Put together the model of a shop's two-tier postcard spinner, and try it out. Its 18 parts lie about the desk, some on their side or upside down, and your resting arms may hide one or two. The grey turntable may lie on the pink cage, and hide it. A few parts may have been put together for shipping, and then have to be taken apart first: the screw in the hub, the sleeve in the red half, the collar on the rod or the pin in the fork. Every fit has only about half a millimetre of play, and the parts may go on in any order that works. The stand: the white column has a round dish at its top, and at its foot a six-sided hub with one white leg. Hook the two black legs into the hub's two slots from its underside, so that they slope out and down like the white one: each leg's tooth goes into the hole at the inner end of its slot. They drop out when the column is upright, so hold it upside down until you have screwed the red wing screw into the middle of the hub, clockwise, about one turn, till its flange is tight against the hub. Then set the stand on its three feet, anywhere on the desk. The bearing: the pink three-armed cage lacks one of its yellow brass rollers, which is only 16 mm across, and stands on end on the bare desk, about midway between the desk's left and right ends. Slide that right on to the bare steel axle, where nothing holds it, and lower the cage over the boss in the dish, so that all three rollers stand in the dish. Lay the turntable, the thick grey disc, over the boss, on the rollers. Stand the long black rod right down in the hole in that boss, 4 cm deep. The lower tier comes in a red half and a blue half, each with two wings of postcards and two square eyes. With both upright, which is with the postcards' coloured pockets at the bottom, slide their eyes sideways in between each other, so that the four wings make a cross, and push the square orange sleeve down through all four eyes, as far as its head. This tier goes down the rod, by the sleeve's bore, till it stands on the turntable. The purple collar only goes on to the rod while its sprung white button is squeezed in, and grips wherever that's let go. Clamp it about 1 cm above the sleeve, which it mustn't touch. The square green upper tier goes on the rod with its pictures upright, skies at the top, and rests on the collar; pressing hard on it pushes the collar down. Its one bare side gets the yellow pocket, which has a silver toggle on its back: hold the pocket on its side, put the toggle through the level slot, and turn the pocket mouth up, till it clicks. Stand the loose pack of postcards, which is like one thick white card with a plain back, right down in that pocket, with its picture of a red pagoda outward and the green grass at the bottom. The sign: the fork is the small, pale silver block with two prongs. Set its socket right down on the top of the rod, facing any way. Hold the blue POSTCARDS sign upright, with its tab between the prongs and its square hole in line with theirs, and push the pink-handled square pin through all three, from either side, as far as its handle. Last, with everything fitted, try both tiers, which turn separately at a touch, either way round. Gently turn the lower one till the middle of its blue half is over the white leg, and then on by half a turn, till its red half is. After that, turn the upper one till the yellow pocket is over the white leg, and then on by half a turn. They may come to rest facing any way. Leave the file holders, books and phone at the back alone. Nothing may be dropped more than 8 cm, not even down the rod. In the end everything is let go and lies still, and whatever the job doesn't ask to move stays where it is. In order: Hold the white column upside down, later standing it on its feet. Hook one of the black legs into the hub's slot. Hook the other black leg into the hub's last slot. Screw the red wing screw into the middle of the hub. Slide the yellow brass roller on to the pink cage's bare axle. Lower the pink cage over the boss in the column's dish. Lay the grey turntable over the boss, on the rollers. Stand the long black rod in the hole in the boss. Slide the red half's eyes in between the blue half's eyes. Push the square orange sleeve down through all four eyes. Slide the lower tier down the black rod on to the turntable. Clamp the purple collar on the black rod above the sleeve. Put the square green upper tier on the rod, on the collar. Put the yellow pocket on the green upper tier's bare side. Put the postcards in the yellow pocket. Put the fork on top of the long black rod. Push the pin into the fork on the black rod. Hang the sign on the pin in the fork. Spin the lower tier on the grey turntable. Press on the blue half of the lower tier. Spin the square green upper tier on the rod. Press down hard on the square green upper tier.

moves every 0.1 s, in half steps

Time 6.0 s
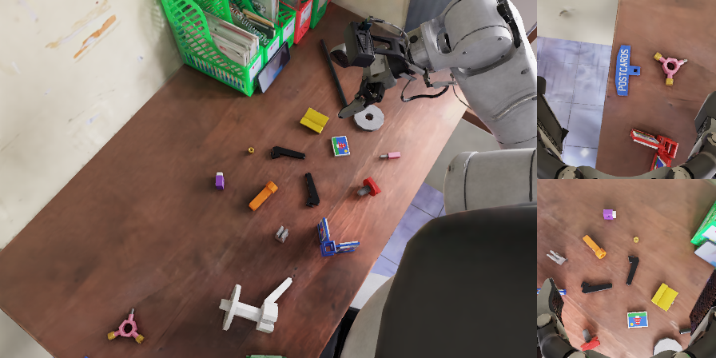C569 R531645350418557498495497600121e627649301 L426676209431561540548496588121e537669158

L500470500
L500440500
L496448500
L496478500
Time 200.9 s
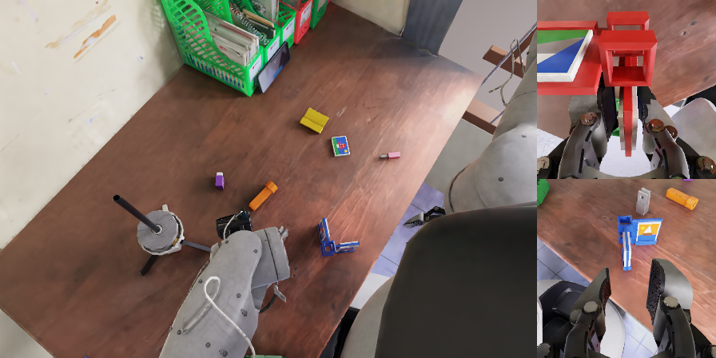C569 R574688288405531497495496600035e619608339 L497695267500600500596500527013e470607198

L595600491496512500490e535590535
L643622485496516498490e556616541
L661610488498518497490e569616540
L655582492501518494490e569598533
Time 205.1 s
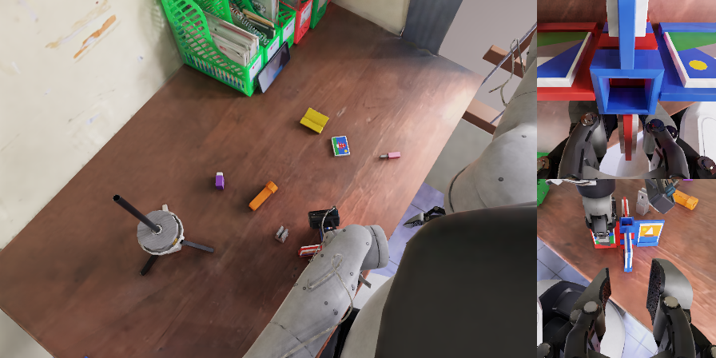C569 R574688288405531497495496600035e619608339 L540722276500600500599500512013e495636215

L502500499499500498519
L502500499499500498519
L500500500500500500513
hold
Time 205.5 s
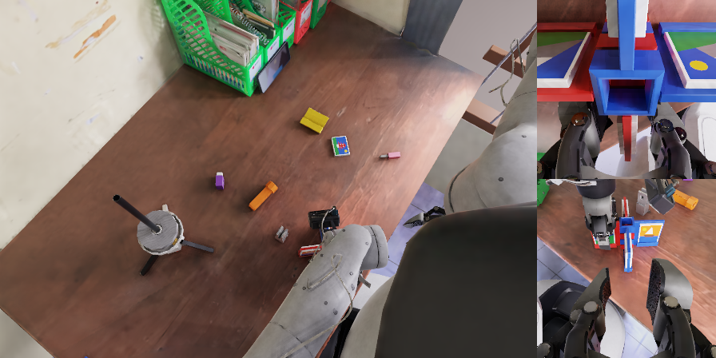C569 R574688288405531497495496600035e619608339 L541722276500600500599500512031e495636216

hold
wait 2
L500470500
L500440500
L498424504
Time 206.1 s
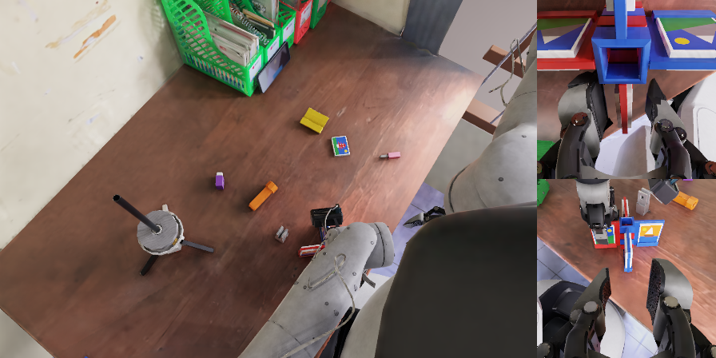C569 R574688288405531497495496600035e619608339 L541715275500600499599500512031e493633216

L495424503
L497454502
L498484504
hold
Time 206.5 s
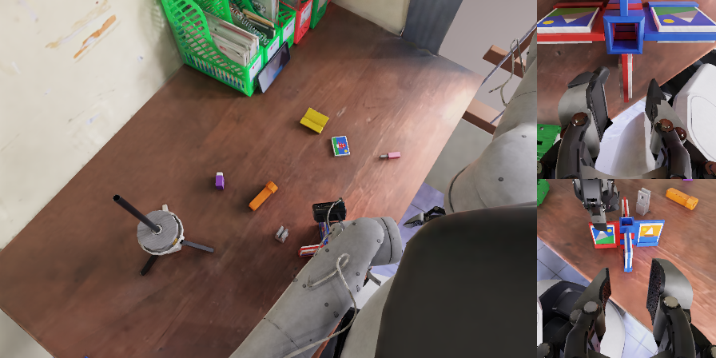C569 R574688288405531497495496600035e619608339 L541707276500600500599500512031e491628217

hold
L497470499
L497440499
L499452506
L498484504
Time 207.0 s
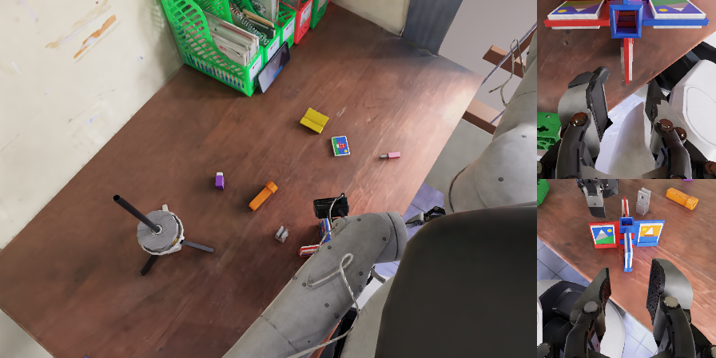C569 R574688288405531497495496600035e619608339 L541700276500600500599500512031e489625217

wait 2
L498500504502500499500e497502495
L488502515508500498500e492510486
L477504531518504496500e483518473
L465508543526506493500e477528458
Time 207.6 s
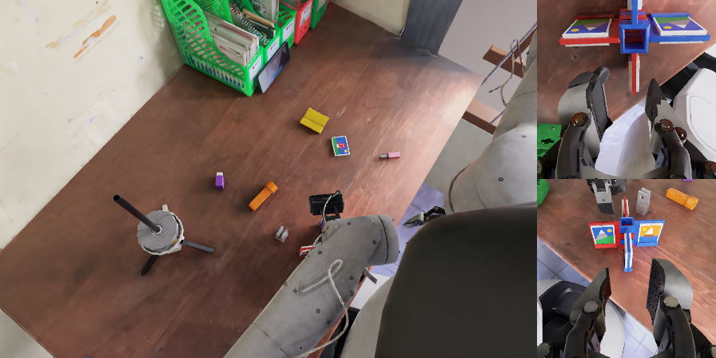C569 R574688288405531497495496600035e619608339 L537700280502600509600497510031e487627214

L456508551532506492500e474536446
L446504557540504492500e473542432
L437500555546504491500e471546419
L431496547550504490500e475550405
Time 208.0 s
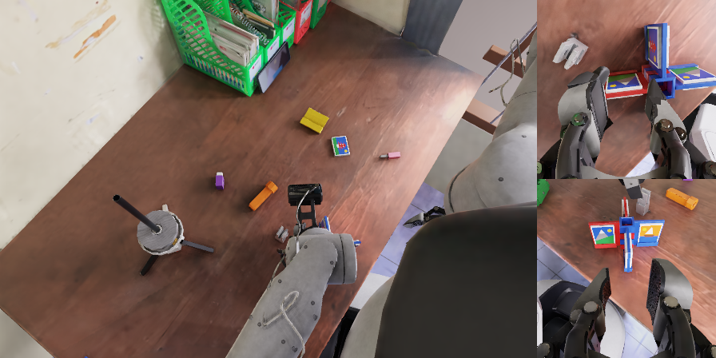C569 R574688288405531497495496600035e619608339 L526701292509592539599490502031e481635200

L421490537552504494500e482550394
L419484521553504495500e490548384
L421478502553504498500e499544376
L427476477551506499500e507536369
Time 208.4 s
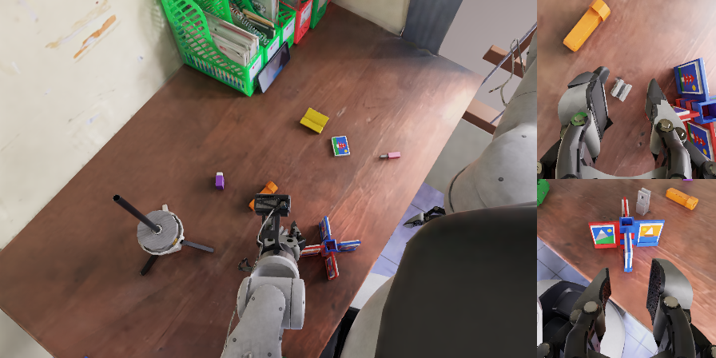C569 R574688288405531497495496600035e619608339 L510696297513569571599489492031e480644176

L437472454549508500500e516526366
L446472432546510502500e524516363
L463474413539514502500e532506368
L481476397533516501500e537494374
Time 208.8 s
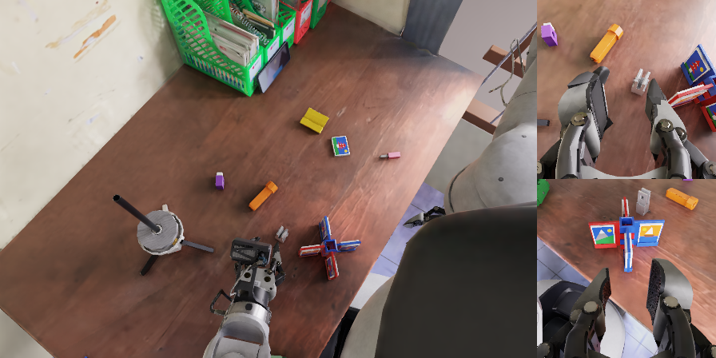C569 R574688288405531497495496600035e619608339 L502689283521543588598496479031e484646150

L496476387529518501500e539482380
L514480381523520500500e539472392
L524480382518520498500e539464403
L531484387511520495500e536462417
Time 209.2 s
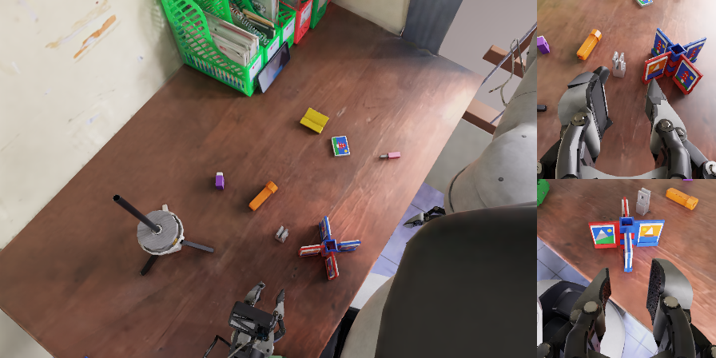C569 R574688288405531497495496600035e619608339 L505684259535528589593500463031e491641129

L534484395509520495500e531460429
L532486407504518495500e528462443
L528488424501516494500e522466456
L523488446501512494500e514474470
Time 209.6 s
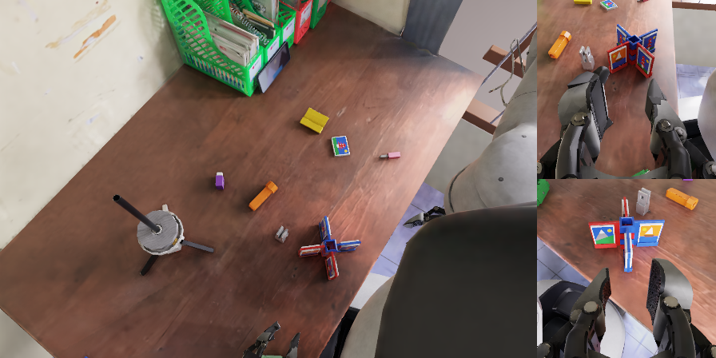C569 R574688288405531497495496600035e619608339 L512681242548523585587497452031e496634118

L513494468501506497500e510484482
L506498487e505494492
L502500496
hold
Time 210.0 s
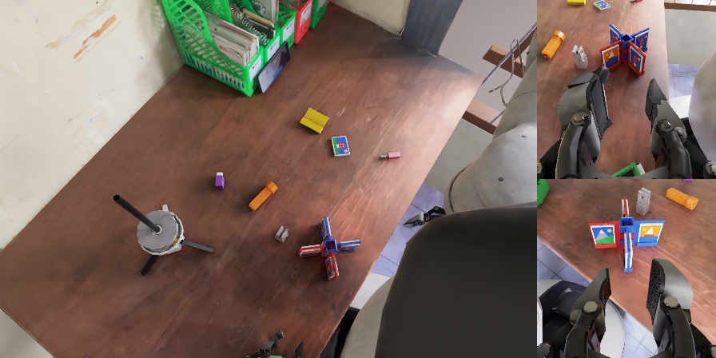C569 R574688288405531497495496600035e618608339 L513681239549523584587497450031e497632116

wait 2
R495506503e498502501
R485524514496494498500e486506511
R468548529494486494500e465510524
R447568544493478493500e445510534
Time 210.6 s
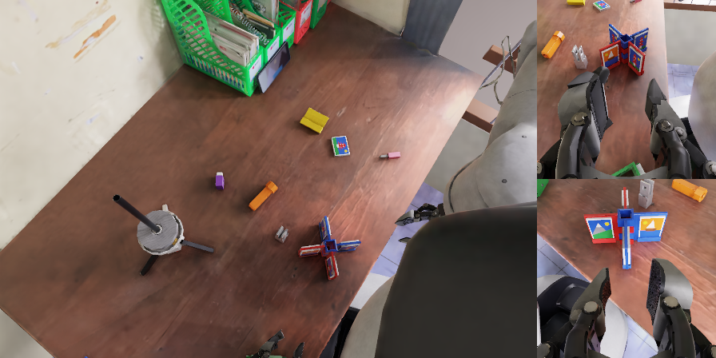C569 R570695292407535490490501599035e614609342 L513681239549523584587497450031e497632116

R426578555495470491500e429508541
R405580568498464489500e414502543
R389574580503458486500e402490544
R374562589508456483500e396474538
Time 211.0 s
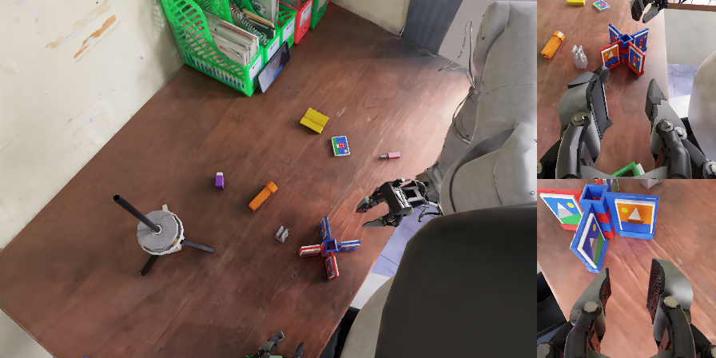C569 R553712305417545467466507594035e598608349 L513680239549523584587497450031e497632116

R364542595515456482500e392462531
R364522593518456480500e394452523
R371500596523458481500e404442512
R374478594527460483500e415438503
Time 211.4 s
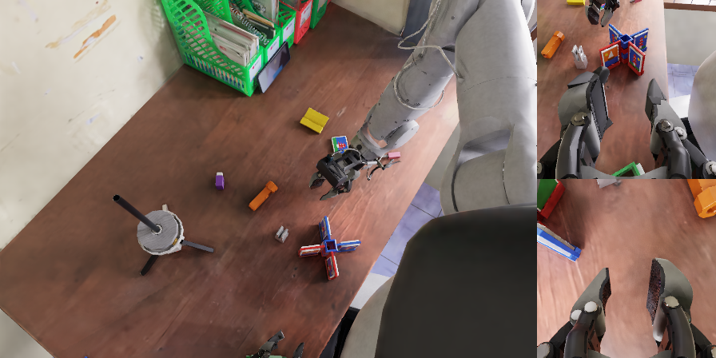C569 R529717322439562451441505581035e579599353 L513681239549523584587497450031e497632116

R390466584527466483500e429438495
R407458574525474487500e444444492
R431460556521480492500e460456492
R457472533514488496500e477472493
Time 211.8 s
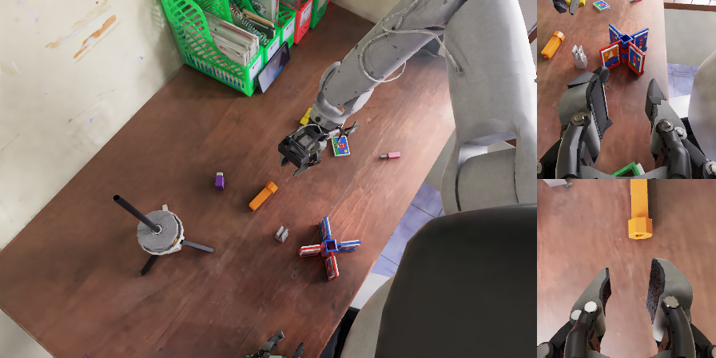C569 R514710335453574452429500570035e569590352 L513680239549523584587497450031e497632116

R481488514506496499500e491488496
R493496504
hold
hold
hold
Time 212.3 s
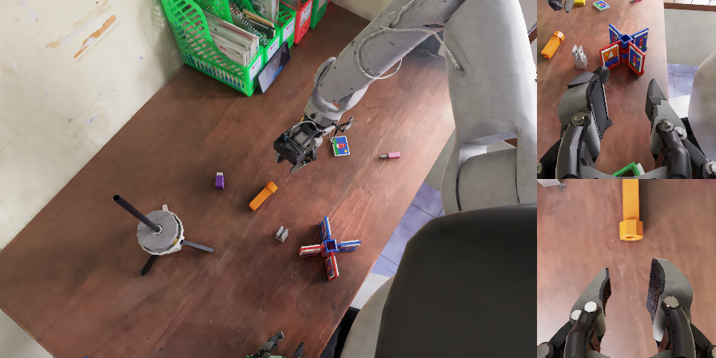C569 R513709336454575453428500569035e568589352 L513680239549523584587497450031e497632116

R493508497500500500516
R488518491500500500516
R487524487500498500511
R492522486
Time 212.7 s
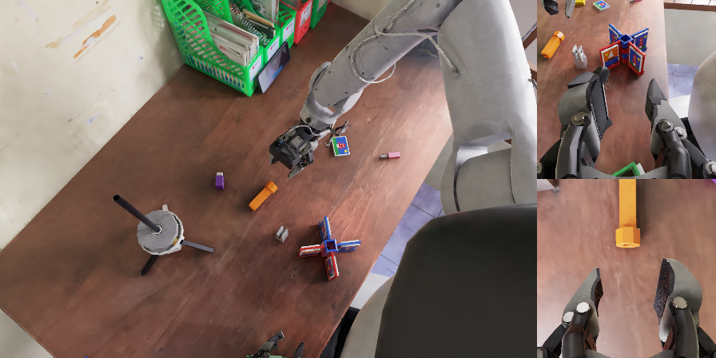C569 R510712334454575453428499569051e566591352 L513680239549523584587497450031e497632116

R490522487
R489524486
R489526486
R492524486
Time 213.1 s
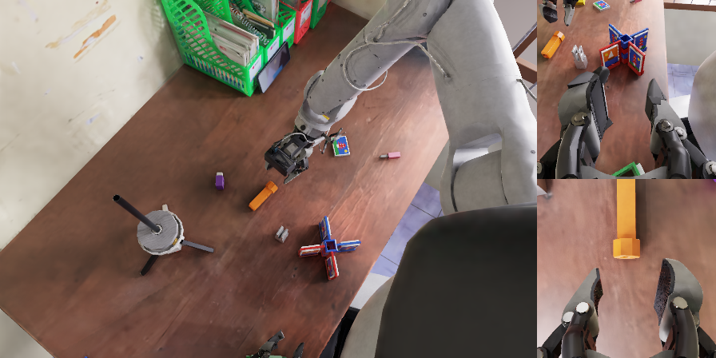C569 R507716332454575453428499569051e563595352 L513680239549523584587497450031e497632116

R492524486
R489524486
R492524486
R495520489
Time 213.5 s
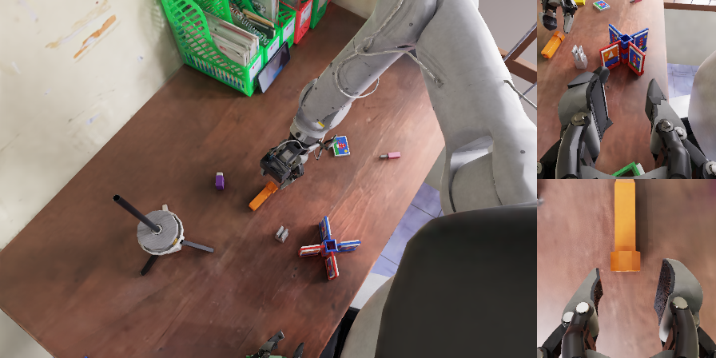C569 R505720329454575453428499569051e559598352 L513680239549523584587497450031e497632116

R496516490
R498510492
R500508496
R502506499502500499460
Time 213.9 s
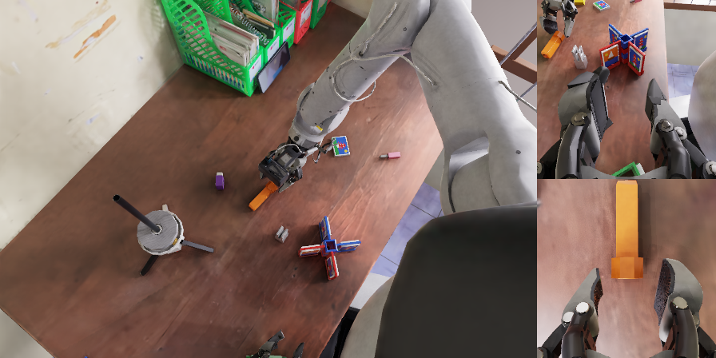C569 R504722328454575453428499569045e558599352 L513680239549523584587497450031e497632116

R500504500502500499460
R501500497500500500461
R501500497500500500474
R502500499499500498474
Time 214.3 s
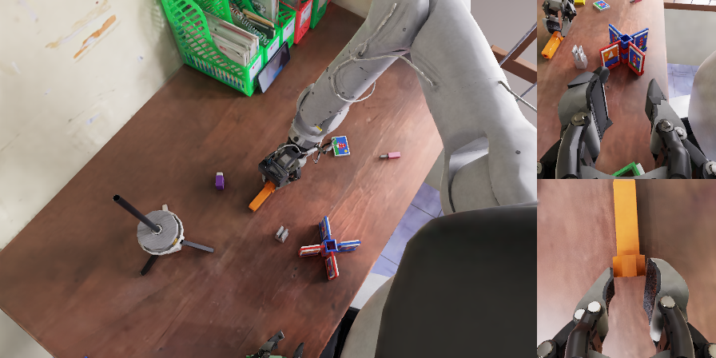C569 R504722328455576453428499569028e558599352 L513680239549523584587497450031e497632116

R502500499500500500474
R500452500
R500404500
R491422501
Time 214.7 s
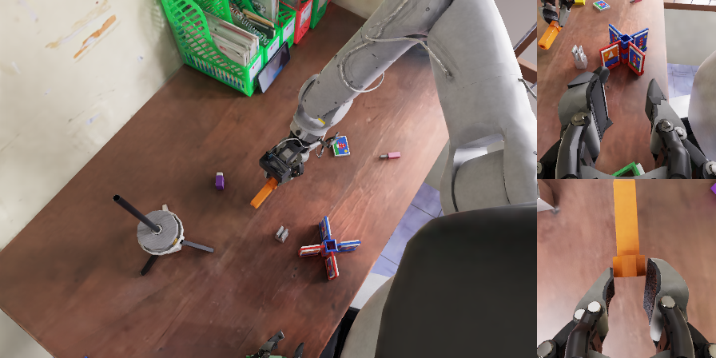C569 R504712328455576453427500569028e563592352 L513680239549523584587497450031e497632116

R489468502
hold
hold
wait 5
R500470500
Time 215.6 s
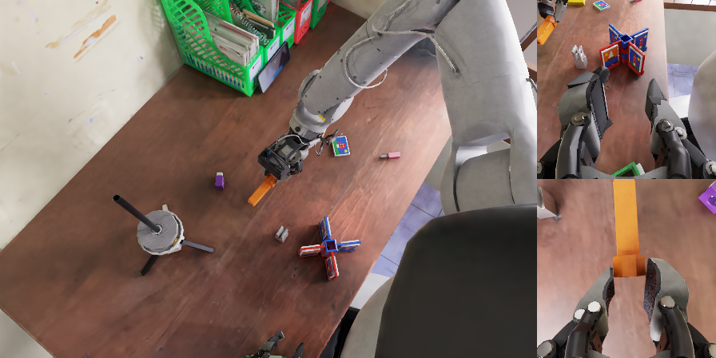C569 R504710328455576453428499569028e565589352 L513680239549523584587497450031e497632116

R500440500
R494450501
R492480502
hold
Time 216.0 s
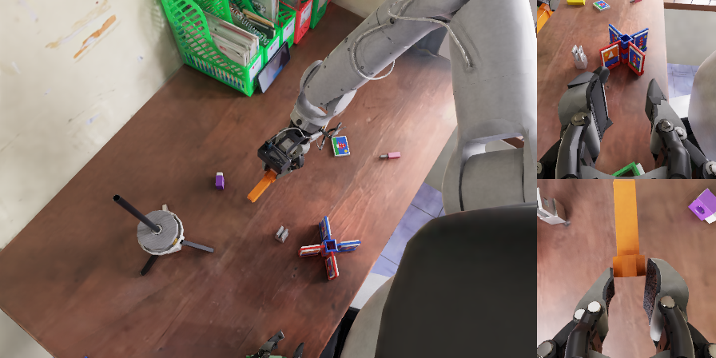C569 R504703328454576453428499569028e568584351 L513680239549523584587497450031e497632116

hold
R496500500e497500499
R488498503502502499490e494498499
R474496507507506500490e492494498
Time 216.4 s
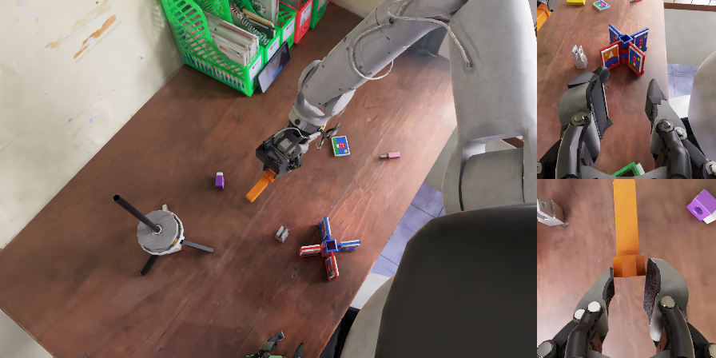C569 R502703329454576455429498570028e567584351 L513680239549523584587497450031e497632116

R460492508512508500490e488490496
R451488504513510499490e485486495
R444482504515512498490e483484492
R444480501517514494490e480482491
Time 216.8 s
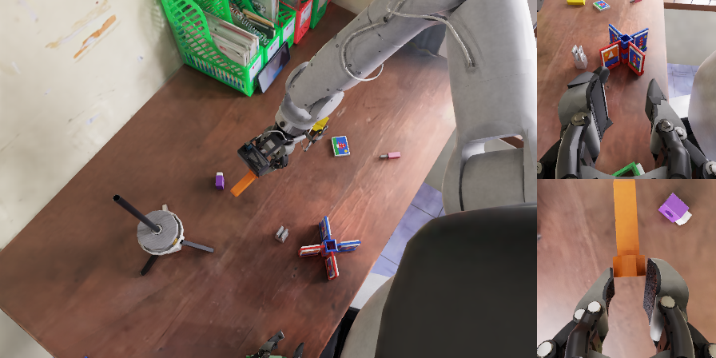C569 R494701331453582468435493576028e564581350 L513680239549523584587497450031e497632116

R447476497516516492490e479480489
R452472490516518488490e477478489
R465472484516520483490e476476487
R477468474515520482490e474476485
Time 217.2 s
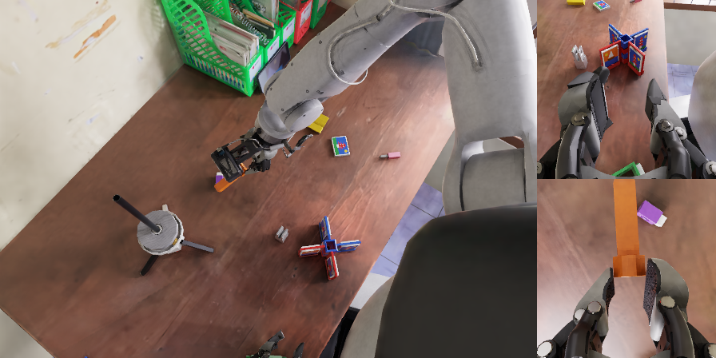C569 R486697330459590485447490584028e560577347 L513680239549523584587497450031e497632116

R493470466511518477490e475474482
R511468456508518471490e475476482
R525466449509518469490e475476482
R543464441509516464490e476476480
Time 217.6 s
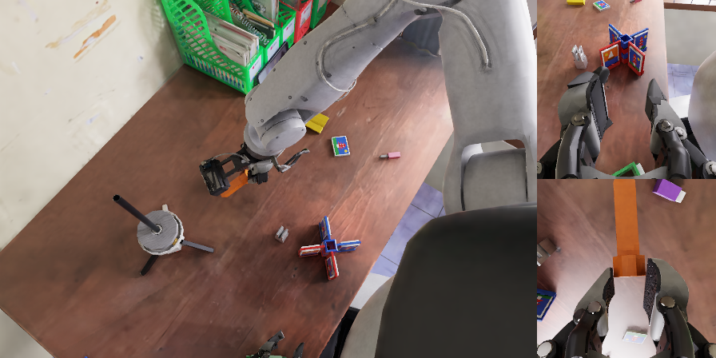C569 R491692322480598497459494591028e555572344 L513680239549523584587497450031e497632116

R558462434506512461490e476476480
R569458432504510460490e479476480
R577454431504510460490e480478479
R581452436504508460490e483480480
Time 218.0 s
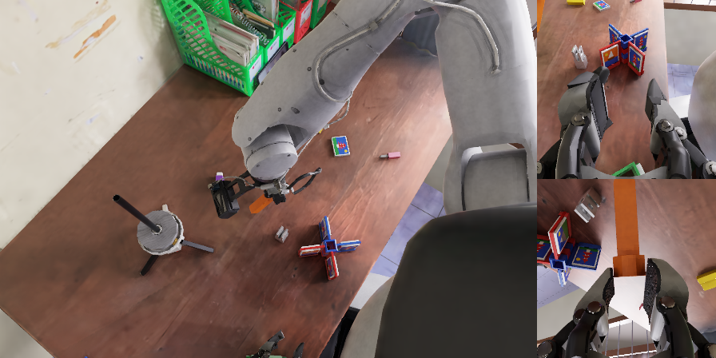C569 R507684309511599501468503595028e551568340 L513680239549523584587497450031e497632116

R581452441503504463490e484482482
R575452447502502466490e485484483
R568454454503502470490e488486484
R553460465503500475490e490488487
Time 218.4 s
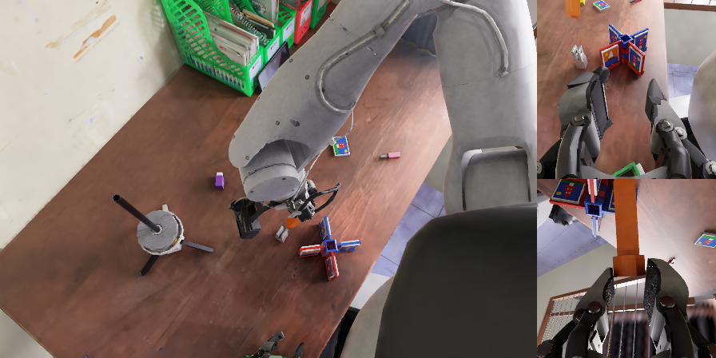C569 R523674299535594502472509596028e549565337 L513680239549523584587497450031e497632116

R539470476503500482490e492492491
R521482485501500490490e497496495
R507492493e499498498
hold
